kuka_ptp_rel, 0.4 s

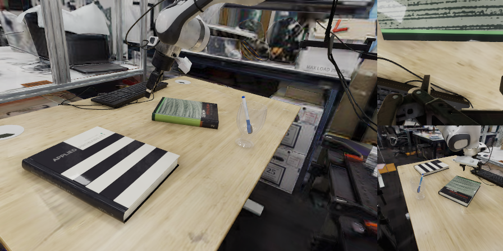R joints -13 64 3 -66 15 146 -46, 810 -134 72, 30 12 -95, -37 93 0, 87. Camera 332 553 346, 36 -83 -43, -89 -44 11

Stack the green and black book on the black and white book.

PTP_REL {A1 -0.09, A2 2.71, A3 0.32, A4 1.97, A5 0.15, A6 1.13, A7 -0.33}
